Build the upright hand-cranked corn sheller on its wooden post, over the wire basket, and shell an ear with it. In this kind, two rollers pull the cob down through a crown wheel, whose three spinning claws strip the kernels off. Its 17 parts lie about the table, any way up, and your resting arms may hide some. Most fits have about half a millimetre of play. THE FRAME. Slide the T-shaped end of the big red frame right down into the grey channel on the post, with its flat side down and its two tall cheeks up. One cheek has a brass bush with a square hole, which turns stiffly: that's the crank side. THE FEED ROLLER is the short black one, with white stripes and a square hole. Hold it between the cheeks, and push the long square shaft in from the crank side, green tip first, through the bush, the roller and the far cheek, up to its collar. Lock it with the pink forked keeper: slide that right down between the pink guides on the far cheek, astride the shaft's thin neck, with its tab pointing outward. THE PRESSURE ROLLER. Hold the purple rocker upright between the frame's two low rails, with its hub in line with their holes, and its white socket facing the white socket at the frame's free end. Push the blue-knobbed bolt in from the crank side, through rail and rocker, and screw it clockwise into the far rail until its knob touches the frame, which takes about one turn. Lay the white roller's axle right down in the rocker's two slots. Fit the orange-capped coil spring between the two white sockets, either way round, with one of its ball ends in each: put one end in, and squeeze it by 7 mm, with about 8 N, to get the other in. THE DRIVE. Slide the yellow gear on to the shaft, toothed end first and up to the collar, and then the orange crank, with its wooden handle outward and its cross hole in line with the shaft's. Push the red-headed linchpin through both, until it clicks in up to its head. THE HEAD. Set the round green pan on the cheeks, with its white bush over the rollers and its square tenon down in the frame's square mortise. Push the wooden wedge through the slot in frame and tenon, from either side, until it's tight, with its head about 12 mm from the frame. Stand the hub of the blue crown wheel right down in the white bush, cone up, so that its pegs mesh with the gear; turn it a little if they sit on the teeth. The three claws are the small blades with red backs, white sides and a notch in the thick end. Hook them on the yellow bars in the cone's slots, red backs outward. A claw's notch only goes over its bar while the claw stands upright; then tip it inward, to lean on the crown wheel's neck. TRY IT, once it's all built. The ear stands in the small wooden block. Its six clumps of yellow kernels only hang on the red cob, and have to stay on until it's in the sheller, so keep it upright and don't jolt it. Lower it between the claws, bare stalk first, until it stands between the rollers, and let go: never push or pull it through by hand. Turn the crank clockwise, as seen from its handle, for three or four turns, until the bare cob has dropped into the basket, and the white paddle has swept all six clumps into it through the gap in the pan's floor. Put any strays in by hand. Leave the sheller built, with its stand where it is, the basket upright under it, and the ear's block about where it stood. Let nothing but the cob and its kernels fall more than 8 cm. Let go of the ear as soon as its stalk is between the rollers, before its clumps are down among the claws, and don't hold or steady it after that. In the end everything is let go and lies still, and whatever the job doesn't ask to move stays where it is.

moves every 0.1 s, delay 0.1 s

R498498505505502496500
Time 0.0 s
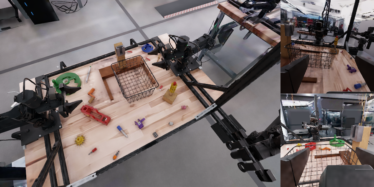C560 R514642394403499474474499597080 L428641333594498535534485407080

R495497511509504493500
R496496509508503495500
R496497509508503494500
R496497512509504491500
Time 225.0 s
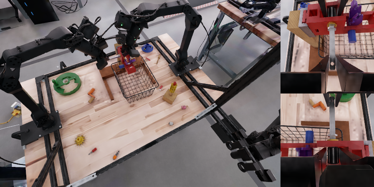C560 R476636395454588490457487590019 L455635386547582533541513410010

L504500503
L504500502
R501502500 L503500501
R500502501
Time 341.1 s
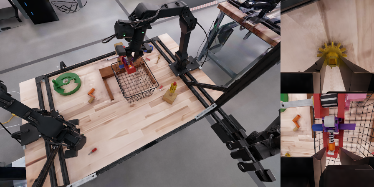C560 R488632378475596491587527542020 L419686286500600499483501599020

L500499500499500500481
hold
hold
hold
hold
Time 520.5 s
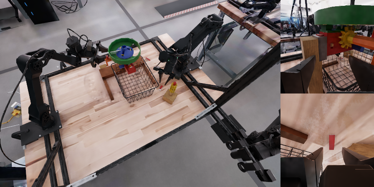C560 R538684378473582449589500454031 L455643404600497493493501400058

R498504497
R498504498
R498503498
R499504498499500499500
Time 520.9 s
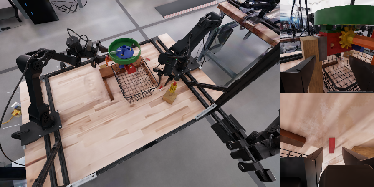C560 R538686377475583450589499454031 L455643404600497493493501400058

R499504498
R498504498
R498504497
R499502498
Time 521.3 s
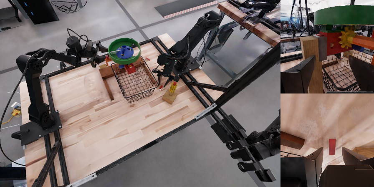C560 R537688376475582449589498454031 L455643404600497493493501400058

R499502499
R499504499
R499504497
R499504497
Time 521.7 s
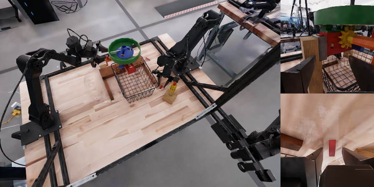C560 R537689375476582449589498454031 L455643404600497493493501400058

R498503498
hold
hold
hold
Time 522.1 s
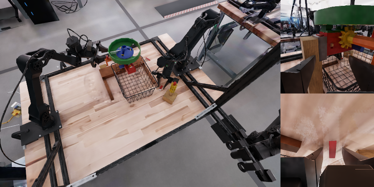C560 R537690374475582449589498454031 L455643404600497493493501400058

hold
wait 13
R500499500500500500469
R500500500500500500469
R500500500500500500481
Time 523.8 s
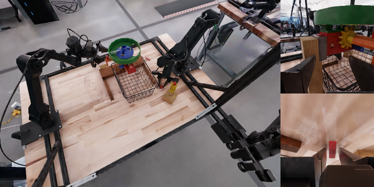C560 R537690374475582449589498454019 L455643404600497493493501400058

R500500501500500500490
R500500500500500500490
R501501500501500500490
hold
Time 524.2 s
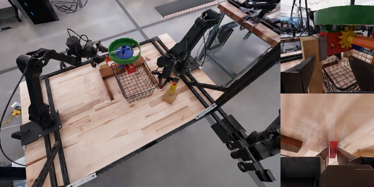C560 R537690374475582449589498454011 L455643404600497493493501400058

hold
hold
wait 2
R500494500
R500488500
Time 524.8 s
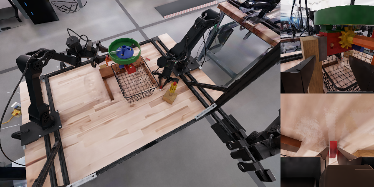C560 R537690374475583449589499454011 L455643404600497493493501400058

R500485500
R500484500
R499483500
R500489500
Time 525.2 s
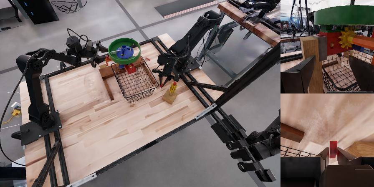C560 R537685374475583449589499454011 L455643404600497493493501400058

R500489500
R500487500
R500484499
R500484500
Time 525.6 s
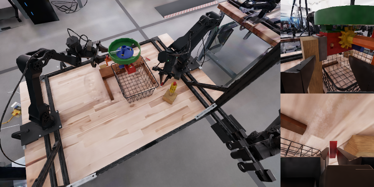C560 R537680374475583450589498454011 L455643404600497493493501400058

R500484500
R500489500
R500489499
R500487500
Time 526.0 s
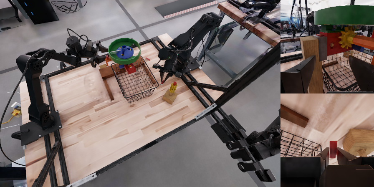C560 R537674374475583450589499454011 L455643404600497493493501400058

R500484500
R500485500
R500484500
R500488500
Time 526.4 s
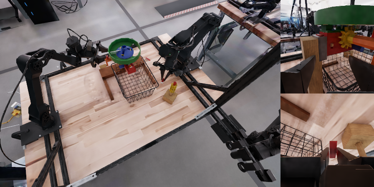C560 R537668374475583449589499454011 L455643404600497493493501400058

R500495500
hold
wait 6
R499498500
R497493500500497502490
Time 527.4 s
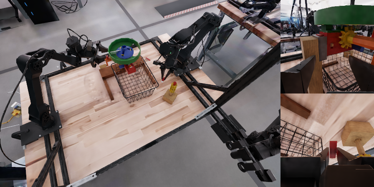C560 R537666374475583449589499454011 L455643404600497493493500400058

R493485500501495506490
R490478500503492509490
R488471500504491511490
R486466501505489513490
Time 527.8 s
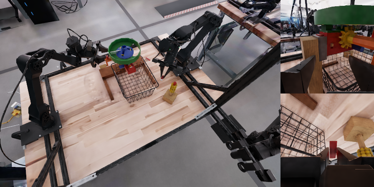C560 R534659374472581449592507461011 L455643404600497493493500400058

R485460502506487516490
R486457503507486517490
R486455505508486518490
R487453507509486519490
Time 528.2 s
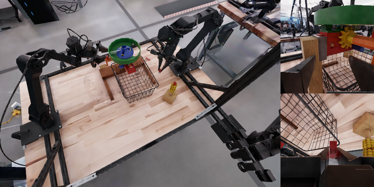C560 R528644375465578449593529480011 L455643404600497493493500400058

R489452508510485519490
R491452509511485519490
R493453511512486519490
R495455512513486519490
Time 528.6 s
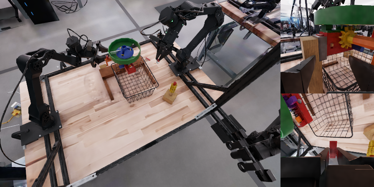C560 R523625378455574451584554504011 L455643404600497493493500400058

R497458512513487518490
R499461512512488517490
R500464512511490515490
R502469511511491513490
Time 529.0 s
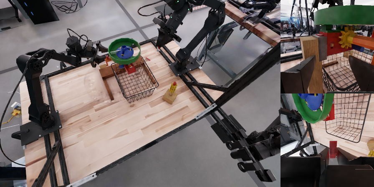C560 R522610382447570453568569525011 L455643404600497493493500400058

R503474509510492512490
R502480507508493510490
R502486505506495507490
R501491504504498503490
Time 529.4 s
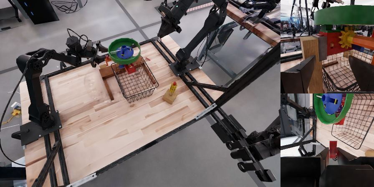C560 R522599386441567455552575542011 L455643404600497493493500400058

R500496502
R500499500
R500500499
hold
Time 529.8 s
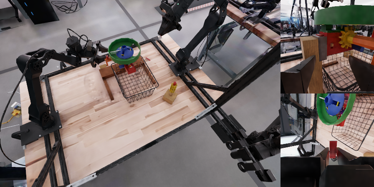C560 R522597387440567456549574545011 L455643404600497493493500400058

hold
hold
R498500500500499501490
R495501500502498503490
R490503500505496506490
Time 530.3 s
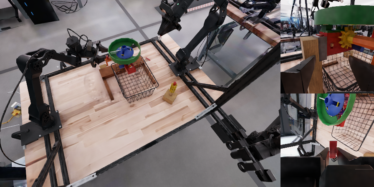C560 R522597387440567456549574546011 L455643404600497493493501400058

R486504500508494509490
R482506501511493511490
R479507500513492513490
R476509501515492514490
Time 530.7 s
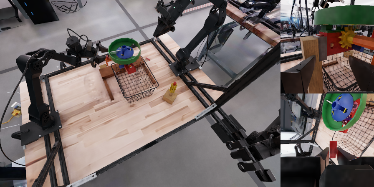C560 R516599386436564458535574558011 L455643404600497493493501400058

R474511502517491515490
R474511503518490516490
R473512505520490516490
R474513506521491517490
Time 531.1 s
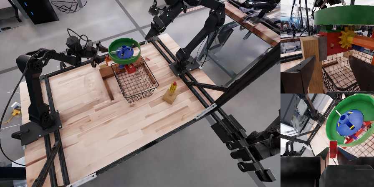C560 R507603387429559461514565575011 L455643404600497493493501400058

R475514506522492516490
R477514506522492515490
R480513508521493514490
R481514509520494514490
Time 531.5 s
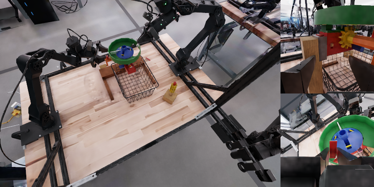C560 R497609389421552467490541591011 L455643404600497493493501400058

R484513507520494512490
R487511507518495511490
R489509507516496509490
R491508506513497507490
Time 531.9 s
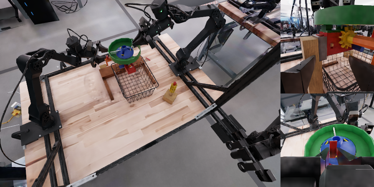C560 R490615392415545473475511596011 L455643404600497493493501400058

R495505504509498505490
R497504502505499503490
R499502501
hold
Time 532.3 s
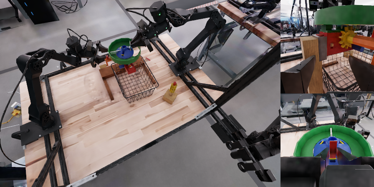C560 R488617394413543475472499596011 L455643404600497493493501400058

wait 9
R500501500
R499503500
R499504500
R500503500
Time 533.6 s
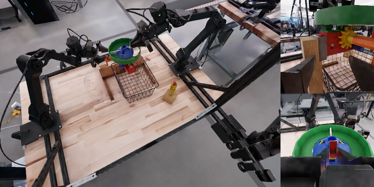C560 R487617394413542476472498596011 L455643404600497493493501400058

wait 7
R500500500
R500498499
hold
hold
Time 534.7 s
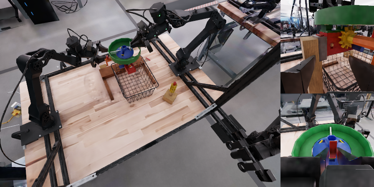C560 R487618394413542476472498596011 L455643404600497493493501400058

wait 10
R500502500
R500504500
R500504500
R500505500
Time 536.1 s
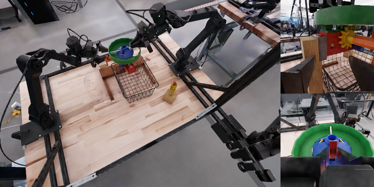C560 R487619394413542476472498596011 L455643404600497493493501400058

R500505501
R500505501
R500503500
R500503500
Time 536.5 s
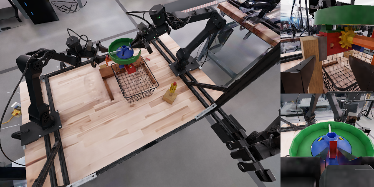C560 R487620394413542476473498596011 L455643404600497493493501400058

R500504500
R500502500
hold
R500502500
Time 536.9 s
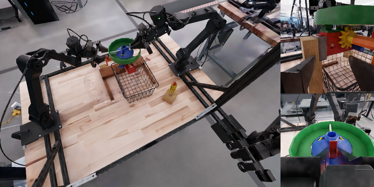C560 R487621394412542476473498596011 L455643404600497493493501400058

hold
R500502500
R500503500
hold
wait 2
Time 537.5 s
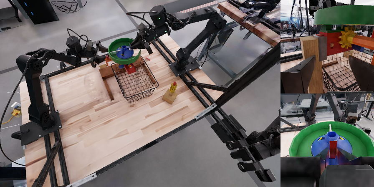C560 R487621394412541476473498596011 L455643404600497493493501400058

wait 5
R499501500502499493490
R498502500504499486490
R498498500505500484490
R498499499505500484490
R497499499504500484490
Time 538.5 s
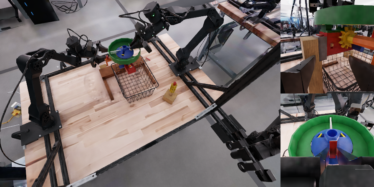C560 R487621394421558478471498596011 L455643404600497493493501400058

R497499499504500484490
R498499499503500491490
R499498500
hold
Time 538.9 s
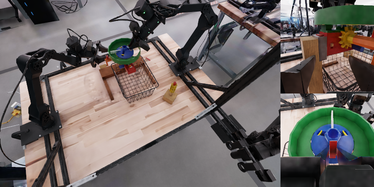C560 R486622394433571481471498596011 L455643404600497493493501400058

hold
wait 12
R500500500500500500514
R500501500500500500510
R500500500500500500507
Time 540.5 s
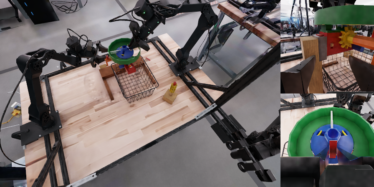C560 R486622394433572481471498596017 L455643404600497493493501400058

hold
hold
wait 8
R505495502
R515485505
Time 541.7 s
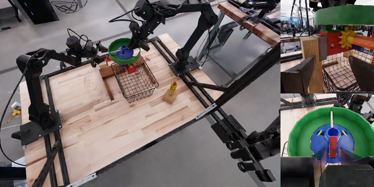C560 R486622394433572481471498596020 L455643404600497493493501400058

R518482505
R511489502
R503498500
hold
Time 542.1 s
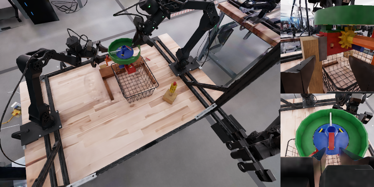C560 R491617395433572481471498596020 L455643404600497493493501400058

hold
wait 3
L492487491499497500480
L485473481499494500480
L480471477499492501487
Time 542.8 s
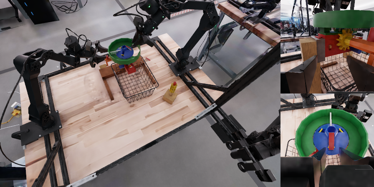C560 R491617395433572481471498596020 L453639401600497495495500400046

L481476476500492501500
L480482475500492501500
L480485474499492501500
L484490480499494501500
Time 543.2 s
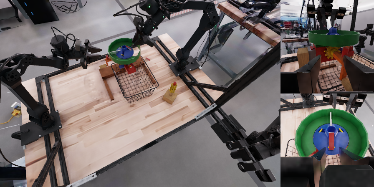C560 R491617395433572481471498596020 L446630391600498506506500400038

L484498478499493501500
L482505473499490501500
L484506476499491501500
L494517488500490502500
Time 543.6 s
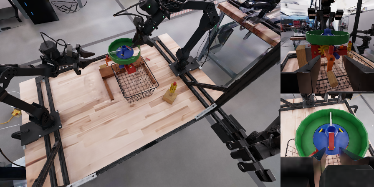C560 R491617395433572481471498596020 L440628383599499516516499401038

L500527496500489503500
L501529500499489504500
L501520500499493503500
L501515500500495502500
